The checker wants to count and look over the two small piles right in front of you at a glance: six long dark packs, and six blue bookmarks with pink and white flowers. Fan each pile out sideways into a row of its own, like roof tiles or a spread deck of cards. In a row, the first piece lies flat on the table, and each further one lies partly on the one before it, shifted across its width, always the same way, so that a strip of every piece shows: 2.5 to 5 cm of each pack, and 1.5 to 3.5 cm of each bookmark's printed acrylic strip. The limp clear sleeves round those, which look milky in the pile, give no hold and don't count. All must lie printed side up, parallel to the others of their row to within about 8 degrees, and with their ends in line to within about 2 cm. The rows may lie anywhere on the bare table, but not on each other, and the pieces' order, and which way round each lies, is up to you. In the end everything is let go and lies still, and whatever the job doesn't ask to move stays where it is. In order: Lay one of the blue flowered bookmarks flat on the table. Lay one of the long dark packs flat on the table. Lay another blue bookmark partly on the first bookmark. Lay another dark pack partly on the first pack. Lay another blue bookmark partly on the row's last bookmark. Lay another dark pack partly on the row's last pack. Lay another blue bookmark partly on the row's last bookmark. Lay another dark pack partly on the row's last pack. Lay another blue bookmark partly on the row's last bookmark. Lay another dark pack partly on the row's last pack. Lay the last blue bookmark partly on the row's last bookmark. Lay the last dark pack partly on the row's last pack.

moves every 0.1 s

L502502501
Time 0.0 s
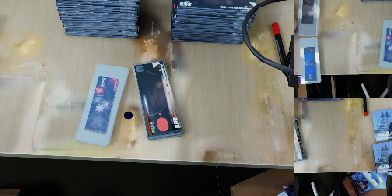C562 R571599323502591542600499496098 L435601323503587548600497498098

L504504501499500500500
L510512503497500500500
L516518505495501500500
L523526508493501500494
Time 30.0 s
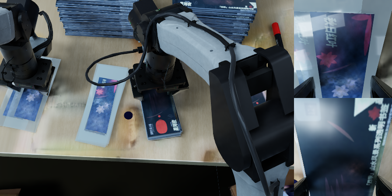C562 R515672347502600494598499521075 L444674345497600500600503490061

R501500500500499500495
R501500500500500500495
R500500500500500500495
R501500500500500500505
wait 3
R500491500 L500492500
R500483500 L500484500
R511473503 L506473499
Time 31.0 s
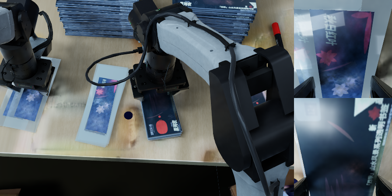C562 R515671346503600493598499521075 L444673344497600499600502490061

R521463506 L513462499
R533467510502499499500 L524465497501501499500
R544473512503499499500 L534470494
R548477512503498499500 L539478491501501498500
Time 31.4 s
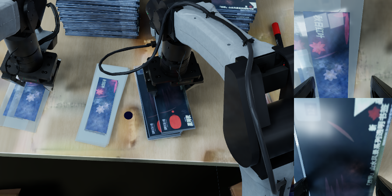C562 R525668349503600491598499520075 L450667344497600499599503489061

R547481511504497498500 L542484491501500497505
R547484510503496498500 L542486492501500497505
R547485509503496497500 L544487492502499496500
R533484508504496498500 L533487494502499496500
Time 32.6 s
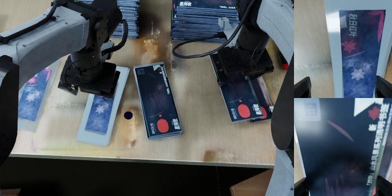C562 R562666355507600492597495522074 L481666338500600500599500484070

R520502511503497497500 L520510496499499497500
R513508509502497498500 L515512497499499497500
R509510507502498498500 L511512498
R508511506502499498500 L509512497
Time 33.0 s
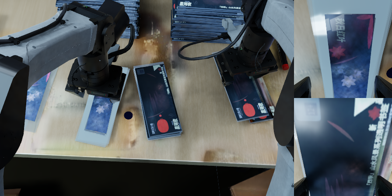C562 R565669357507600494597494524074 L483668338501600501599499485070

R508512503 L508512496
R508509503 L508510495
R508507503 L508509495
R507507503 L508508495
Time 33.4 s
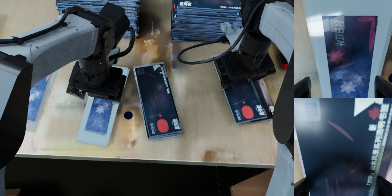C562 R565672357508600494597494524074 L484670338502600501599498486070

R507507502 L507508495
R507507501 L507508495
R507507502 L507508495
R507504502 L507507495
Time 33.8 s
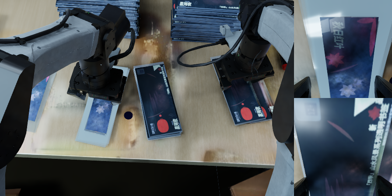C562 R565675357508600495597494524074 L484672338502600501599498486070

R507502502 L507506495
R507500501 L506505494
R507500501 L506505494
R507500500 L505504495
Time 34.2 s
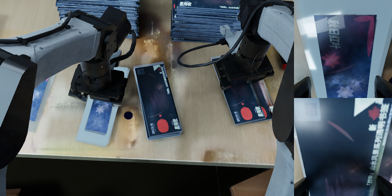C562 R566675357508600495597494524074 L485672338502600501599498485070

R506500500 L504502497
R503500500 L502500499
hold
hold
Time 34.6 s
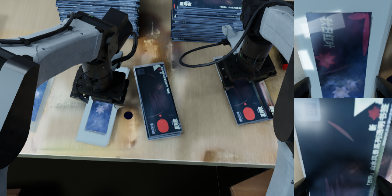C562 R567675357509599495597492524074 L486673337503600500599497485070

hold
hold
R499500500500500500515 L499500500500500501472
R499500500500500500515 L499500500500500501472
R499500500500500500510 L499500500500500501485
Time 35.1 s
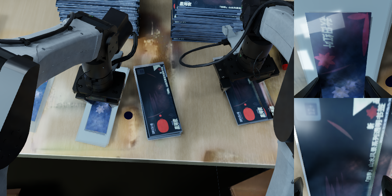C562 R567675357509599495597492524088 L486673337503600500599497485047

L499500500500500501495
L499500500500500501495
L499500500500500500495
L500500500500500500505
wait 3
R500491500 L500492500
R500482500 L500485500
R494468499 L492478501
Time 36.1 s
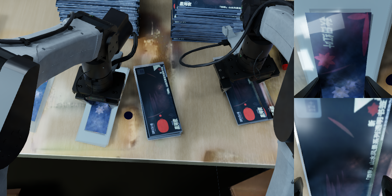C562 R567674357509599493597493524088 L485673336503600498599497486047

R488456500 L486472504501500501500
R488457499 L486473506
R475465495502501501500 L479474508503500501500
R464473491502502502500 L472475510504501501500
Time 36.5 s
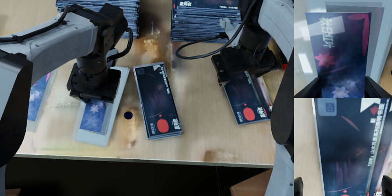C562 R564668357509599492597493525088 L483670336501600496599498486047

R456479490502503503500 L467475511505501502500
R466482491502503502500 L474478510505501502500
R467485489502504503505 L472481509505502502500
R465486489502505503505 L469485508504503503500
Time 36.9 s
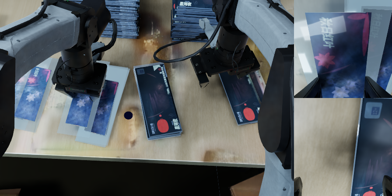C562 R552667354509599492596493525091 L474667338500600497599500487047

R458486488502505504500 L462487509504502503500
R464485492503504504500 L467488507504502503500
R462486491503504504500 L469489506504502503500
R462486490503505504500 L470489507504503503500
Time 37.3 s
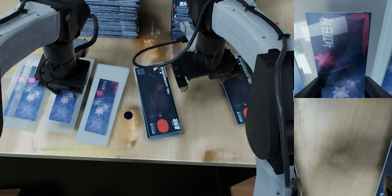C562 R540667352508599491597494525092 L465668340497600496599502487047

R457486490503505504500 L465489509505503503500
R464485492503504504500 L470488508505502503500
R463485492503504504505 L474490508505502503500
R462486493503505504505 L479490508506503503500
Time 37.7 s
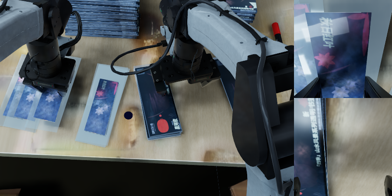C562 R529667349507599491597495524095 L457668341495600496599504486047

R461486493503505504500 L479491508505502503500
R463490494502504505500 L479495508505501503500
R468493496502504505500 L481498508505501502500
R480494500502504504500 L486498507505502502500
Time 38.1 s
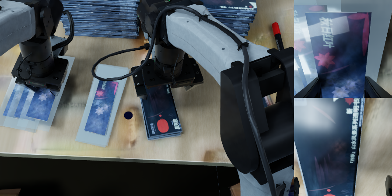C562 R519667346505600492597497522097 L452669342494600497599506486047

R486500502502504503500 L489500506504502501500
R488505503502503503500 L491501507505501501500
R489508503502502502500 L492502506504501501500
R490511500 L492503505504500501500
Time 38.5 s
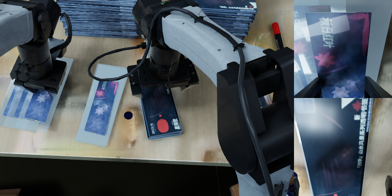C562 R517668347504600494598498521097 L451671342493600498599506485047

R493512499 L493502506503500501500
R494511499 L493503505503500501500
R495509500 L493503505
R496507500 L493505504
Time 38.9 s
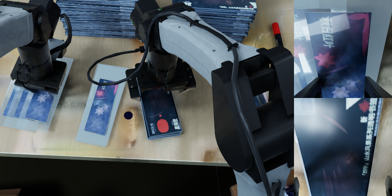C562 R517671347504600494598498521097 L451672343494600500599506485047

R496507499 L493505503
R496507499 L494506503
R496505499 L494504503
R496504499 L494502503
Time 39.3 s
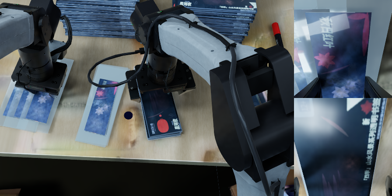C562 R516673347504600494598498520097 L451673343494600500599506485047

R496502498 L494501503
R496501498 L494500503
R497501498 L494500502
R497501498 L494500502
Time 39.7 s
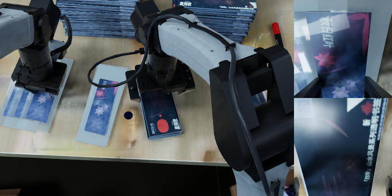C562 R516673347503600494598498520097 L451674343494600500599506485047

R497501498 L494500502
R497501498 L496500502
R498500499 L498499501
hold
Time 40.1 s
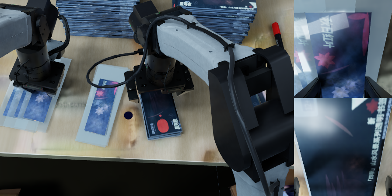C562 R516673347503600494598498520097 L450674343493600501599507485047

hold
hold
hold
R500500500500500500472 L500499500500500500515
R500500500500500500472 L500499501500500500515
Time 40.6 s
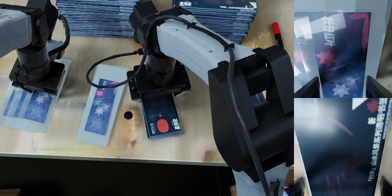C562 R515673347503600494598499520079 L450674343493600501599507485056

R500500500500500500485 L500499500500500500510
R500500500500500500495
R500500500500500500495
R500500500500500500495
R500500500500500500505
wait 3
R500492500 L500491500
R500483500 L500483500
R511474502 L510474499
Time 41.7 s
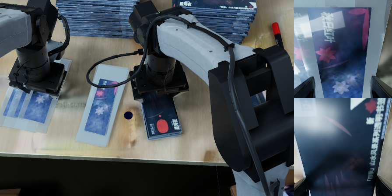C562 R516673346503600493598499520074 L450673343492600500599507485061

R521465505500500499500 L520466500502500498500
R534469509502500498500 L531470498502500497500
R545473512503499497500 L539477495502499496500
R549478512504498496500 L542485492500498495500
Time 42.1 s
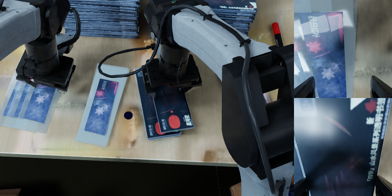C562 R522670347504599490598498518074 L455667343492600501598508483061

R550481511505497495500 L544490491500497494507
R549483509504496495500 L546491493500497494507
R549484509504496495500 L548493494501497493500
R550484511505496495500 L546495494501497493500
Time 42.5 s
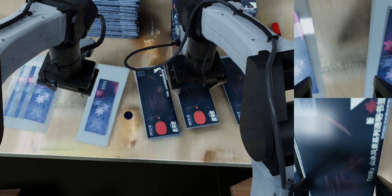C562 R537669350507599490598495517074 L468666340495600500598505483068

R550485511505495494500 L543499494500496493500
R548484512506495494500 L539501495499496494500
R543488512506495494500 L535506497499496494500
R537491511506495495500 L531511498499497495500
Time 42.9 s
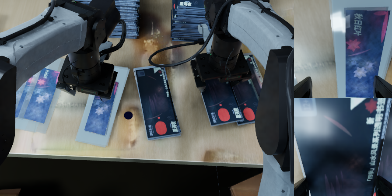C562 R552670353512599491598490517074 L480666337500600500599500484068

R528492509505496496500 L524513498499497496500
R519496507505496497500 L518514500500497497500
R513500506505497497500 L514514500500498497500
R510503505504497497500 L511515500499498497500
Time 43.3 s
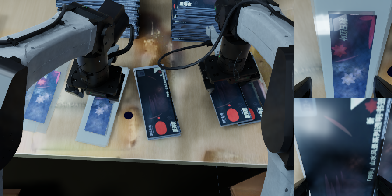C562 R557672353513599492598489519074 L483668338501600501599499485068

R509502506504498498500 L510516497498499498500
R509499507504498498500 L509515497
R509501505503499498500 L508513496
R508503503502499498500 L508513496
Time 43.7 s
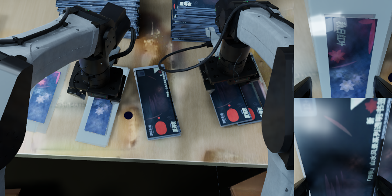C562 R557673354513599494597488520074 L484670338501600501599499485068

R508503502 L507512496
R508504502 L507512496
R508504502 L507512496
R508503502 L507511496
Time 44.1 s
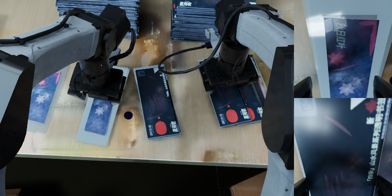C562 R557675354513599495597488519074 L484671338501600501599499486068

R508502501 L507510495
R507500501 L507509495
R508500501 L507508495
R508499501 L507508495
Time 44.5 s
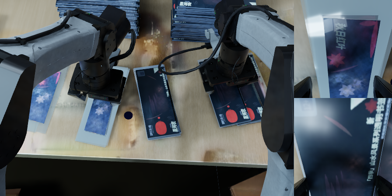C562 R557675355513599496597488520074 L484672338501600501599499486068

R508499501 L507508495
R507499500 L506507496
R504500500 L503504497
hold
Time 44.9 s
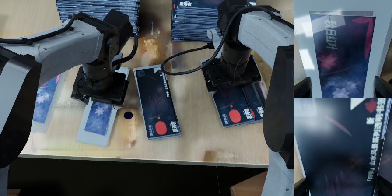C562 R559675355515599496597486520074 L485674337502600499599498486068

hold
hold
hold
R499499500500500500515 L500499501501500500474
